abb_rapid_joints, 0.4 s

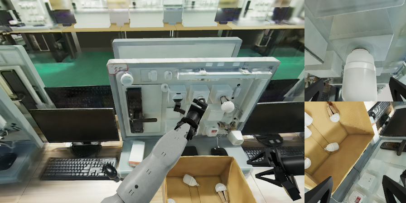R joints -38 -92 66 117 19 34 19, 425 -312 439, 23 69 -69, 43 56 71, 66. L joints 28 4 -42 -82 102 -8 -18, 724 -175 478, 85 -52 -10, 1 -17 98, 88. Torso joints -77. Base. Camera 156 59 980, 77 1 -64, 1 -100 0
T_ROB_R: MoveAbsJ [-38.1,-91.7,66.4,116.7,19.0,34.4,18.8], vmax, fine, tool0;
T_ROB_R: g_MoveTo 66.2;
T_ROB_L: MoveAbsJ [28.3,4.4,-42.4,-82.1,102.3,-7.7,-17.5], vmax, fine, tool0;
T_ROB_L: g_MoveTo 88.4;
Set_torso [-77.2];
Set_base [0.0,0.0,0.0];

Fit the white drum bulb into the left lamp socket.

T_ROB_R: g_MoveTo 66.6;
T_ROB_L: MoveAbsJ [24.7,7.8,-42.4,-89.5,102.1,-8.5,-19.3], vmax, fine, tool0;
T_ROB_L: g_MoveTo 89.8;
